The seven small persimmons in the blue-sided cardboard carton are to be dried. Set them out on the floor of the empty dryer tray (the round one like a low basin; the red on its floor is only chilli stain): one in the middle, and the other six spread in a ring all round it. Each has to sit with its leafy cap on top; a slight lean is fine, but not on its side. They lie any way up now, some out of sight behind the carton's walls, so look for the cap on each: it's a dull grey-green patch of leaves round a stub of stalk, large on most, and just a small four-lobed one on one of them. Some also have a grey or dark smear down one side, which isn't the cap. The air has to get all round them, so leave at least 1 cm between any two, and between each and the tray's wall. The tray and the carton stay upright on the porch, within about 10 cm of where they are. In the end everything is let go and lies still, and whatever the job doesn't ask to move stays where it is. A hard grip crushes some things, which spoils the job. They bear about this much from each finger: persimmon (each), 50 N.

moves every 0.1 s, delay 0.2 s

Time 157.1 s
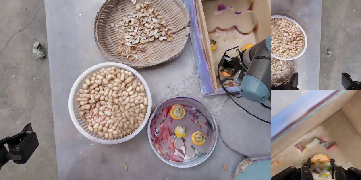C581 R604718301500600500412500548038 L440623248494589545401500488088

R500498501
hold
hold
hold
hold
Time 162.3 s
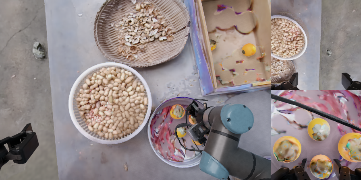C581 R568717252497600500442499582057 L440623248494589545401500488088

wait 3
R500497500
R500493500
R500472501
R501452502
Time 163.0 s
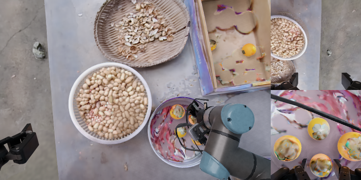C581 R568716252498600500442499582057 L440623248494589545401500488088

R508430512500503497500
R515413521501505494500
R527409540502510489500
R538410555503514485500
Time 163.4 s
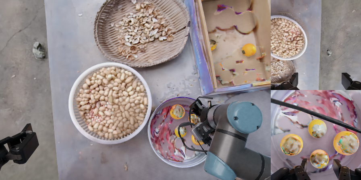C581 R569704254499600500443499582057 L440623248494589545401500488088

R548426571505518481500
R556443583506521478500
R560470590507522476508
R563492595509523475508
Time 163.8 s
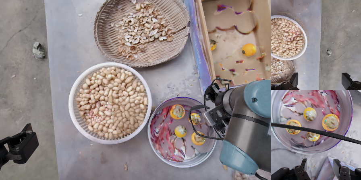C581 R579684268512599502454504589057 L440623248494589545401500488088

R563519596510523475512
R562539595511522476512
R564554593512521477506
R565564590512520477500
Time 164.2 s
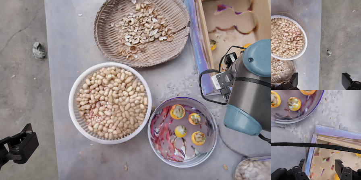C581 R594682291533594505473505596065 L440623248494589545401500488088

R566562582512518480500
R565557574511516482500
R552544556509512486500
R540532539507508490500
